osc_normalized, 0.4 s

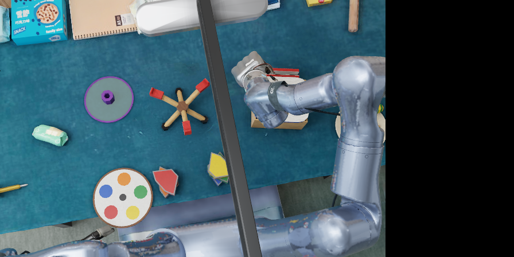R 379 -186 167, -37 -24 -90, 88 24 -42, 31, tips -10 101 120, -23 124 146, -30 85 92, -45 83 82, -60 78 70. L 98 260 5, 57 -82 -1, -4 -1 -100, 32, tips -2 92 117, 16 119 144, 19 66 66, 34 65 59, 50 71 53. Camera -5 43 1221, 28 -4 -96, -15 -99 0

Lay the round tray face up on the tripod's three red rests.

[0.000, 0.000, 0.000, 0.000, 0.000, 0.000, 0.22, 0.000, 0.000, 0.000, 0.000, 0.000, 0.000, 0.000, 0.000, 0.000, 0.000, 0.000, 0.000, 0.000, 0.000, 0.000, 0.014, -0.025, -0.008, 0.019, -0.035, -0.057, 0.40, 0.000, 0.000, 0.000, 0.000, 0.000, 0.000, 0.000, 0.000, 0.000, 0.000, 0.000, 0.000, 0.000, 0.000, 0.000]
